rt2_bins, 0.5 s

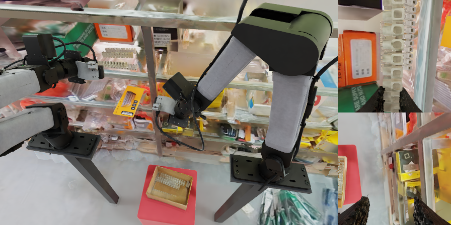R 194 -10 657, 33 35 -88, 94 -9 32, 45. L 265 292 820, 86 -25 -44, -46 -3 -89, 16. Camera -243 -64 1243, 61 10 -78, 16 -99 0

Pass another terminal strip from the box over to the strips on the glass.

0 132 169 112 115 76 151 132 128 128 129 128 127 128 255
